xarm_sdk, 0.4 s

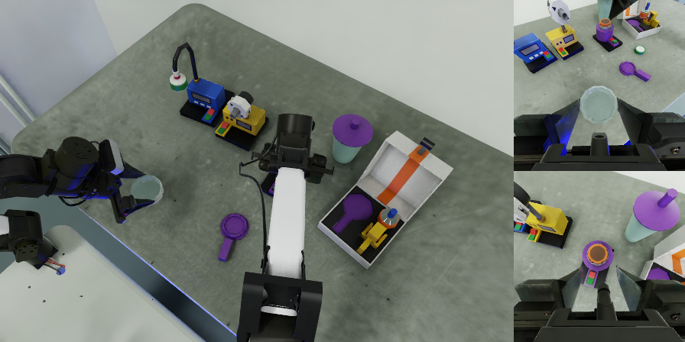R 474 -54 109, 48 21 -85, 37 -93 -2, 59. L 232 169 110, 60 -35 -72, -51 -86 -1, 66. Camera 80 -241 821, 40 29 -87, 59 -81 0
right.set_servo_cartesian([474.3, -54.2, 108.7, -178.7, -31.4, 20.8])
right.set_gripper_position(570)
left.set_servo_cartesian([231.7, 168.9, 110.2, -179.1, -44.0, -31.5])
left.set_gripper_position(636)

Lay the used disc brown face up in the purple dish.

right.set_servo_cartesian([493.2, -43.8, 111.1, -180.1, -31.3, 27.7])
right.set_gripper_position(577)
left.set_servo_cartesian([231.8, 169.0, 110.1, -179.1, -43.9, -31.5])
left.set_gripper_position(537)
